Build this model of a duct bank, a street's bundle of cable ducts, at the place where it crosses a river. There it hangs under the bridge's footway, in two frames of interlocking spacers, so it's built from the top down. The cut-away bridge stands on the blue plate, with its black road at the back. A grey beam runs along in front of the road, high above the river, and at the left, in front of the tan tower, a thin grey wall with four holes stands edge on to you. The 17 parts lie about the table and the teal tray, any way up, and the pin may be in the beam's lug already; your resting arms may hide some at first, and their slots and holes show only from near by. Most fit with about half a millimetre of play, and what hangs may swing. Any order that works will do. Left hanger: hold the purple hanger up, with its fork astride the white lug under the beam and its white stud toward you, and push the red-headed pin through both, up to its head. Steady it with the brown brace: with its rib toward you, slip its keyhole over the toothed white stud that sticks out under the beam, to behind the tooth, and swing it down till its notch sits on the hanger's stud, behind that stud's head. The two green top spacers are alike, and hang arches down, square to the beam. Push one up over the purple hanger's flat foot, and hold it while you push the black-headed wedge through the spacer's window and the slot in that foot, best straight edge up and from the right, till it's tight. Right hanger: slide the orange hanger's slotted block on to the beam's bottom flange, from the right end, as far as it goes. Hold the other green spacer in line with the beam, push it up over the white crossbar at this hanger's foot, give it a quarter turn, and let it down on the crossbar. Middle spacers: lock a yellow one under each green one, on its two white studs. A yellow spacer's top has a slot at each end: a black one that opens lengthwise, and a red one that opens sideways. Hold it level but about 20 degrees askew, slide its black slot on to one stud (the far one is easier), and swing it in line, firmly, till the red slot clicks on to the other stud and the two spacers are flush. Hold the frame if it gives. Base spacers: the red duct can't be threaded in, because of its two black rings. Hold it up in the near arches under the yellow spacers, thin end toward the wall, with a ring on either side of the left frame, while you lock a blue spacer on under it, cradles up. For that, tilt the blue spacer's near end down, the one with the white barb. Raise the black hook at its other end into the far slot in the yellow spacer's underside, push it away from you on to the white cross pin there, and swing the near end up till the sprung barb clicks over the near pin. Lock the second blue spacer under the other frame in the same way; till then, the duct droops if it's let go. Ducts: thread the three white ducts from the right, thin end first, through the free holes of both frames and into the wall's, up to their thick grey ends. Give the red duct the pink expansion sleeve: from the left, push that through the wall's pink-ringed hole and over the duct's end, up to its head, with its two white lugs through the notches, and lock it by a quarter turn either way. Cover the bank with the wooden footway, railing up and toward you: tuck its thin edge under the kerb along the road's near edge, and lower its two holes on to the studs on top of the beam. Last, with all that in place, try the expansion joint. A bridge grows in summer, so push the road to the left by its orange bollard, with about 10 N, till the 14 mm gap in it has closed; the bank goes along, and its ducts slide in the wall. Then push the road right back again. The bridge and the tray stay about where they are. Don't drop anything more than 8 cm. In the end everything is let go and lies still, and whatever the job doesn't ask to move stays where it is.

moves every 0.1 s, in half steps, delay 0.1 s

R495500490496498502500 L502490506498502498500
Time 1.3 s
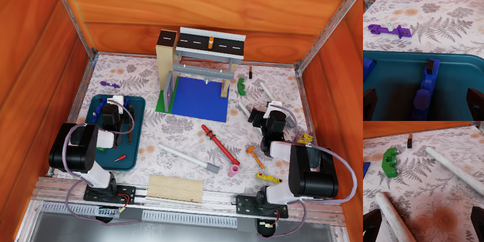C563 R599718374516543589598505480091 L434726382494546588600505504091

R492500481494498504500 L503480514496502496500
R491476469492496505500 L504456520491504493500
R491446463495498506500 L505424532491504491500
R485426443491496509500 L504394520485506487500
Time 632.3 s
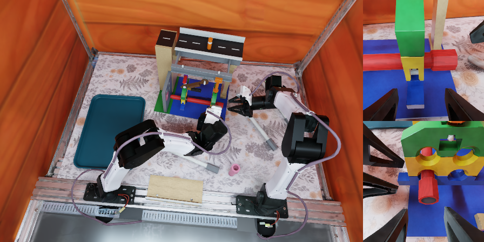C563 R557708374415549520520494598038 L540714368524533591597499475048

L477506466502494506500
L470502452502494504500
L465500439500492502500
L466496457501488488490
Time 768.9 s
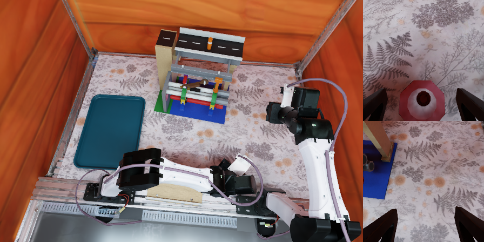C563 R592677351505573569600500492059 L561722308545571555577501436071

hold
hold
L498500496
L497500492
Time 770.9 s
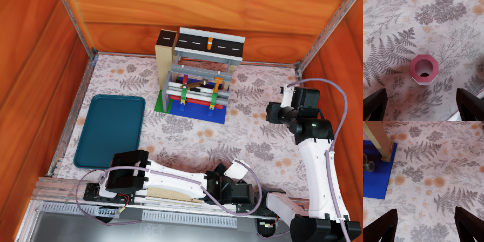C563 R592677351505573569600500492059 L555714301544571555577502436071

hold
L504498500
L504498500
L504498500
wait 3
L502494500
L502488500
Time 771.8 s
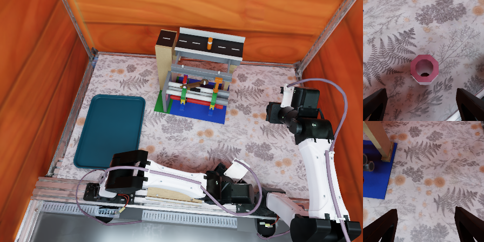C563 R592677351505573569600500492059 L554713301544571555577502436071

L502490500
L500494500
hold
L496502500
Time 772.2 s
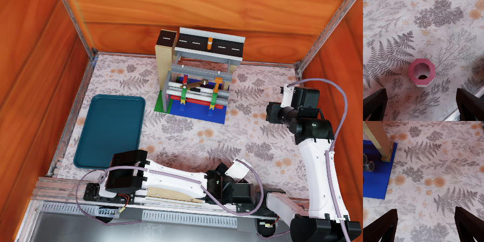C563 R592677351505573569600500492059 L555712301545570555577501436071

L496502500
L496502500
hold
hold
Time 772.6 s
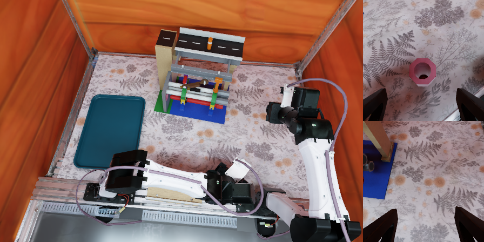C563 R592677351505573569600500492059 L555712301545570555577501436071

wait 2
L509512507
L519522514502500498500
L526532522
L532540523504500498500
L530544526
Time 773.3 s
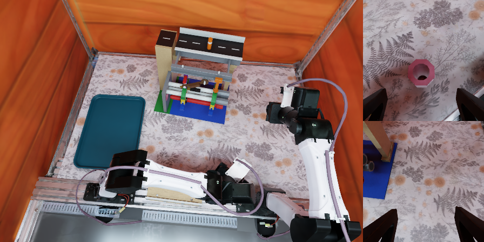C563 R592677351505573569600500492059 L556711301545570555577500436071

L526550526
L526546524500502502500
L524538520
L522538520
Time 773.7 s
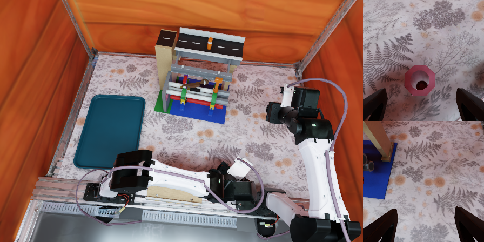C563 R592677351505573569600500492059 L558715303545569556577501437071

L522540520500502504500
L520542520
L518540521
L516536521500500504500
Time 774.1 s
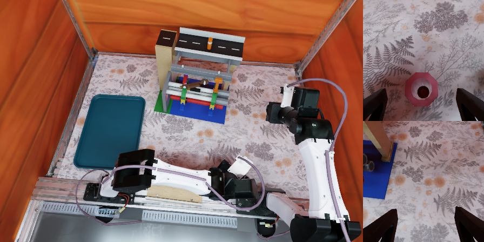C563 R592677351505573569600500492059 L559716305545569557578501437071

L515532515
L515534511
L513534509
L513534509
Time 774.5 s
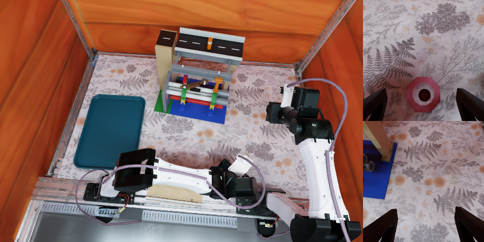C563 R592677351505573569600500492059 L559716306545569557578502437071

L513532509
L513532509
L509528509
L506516505
L506504502
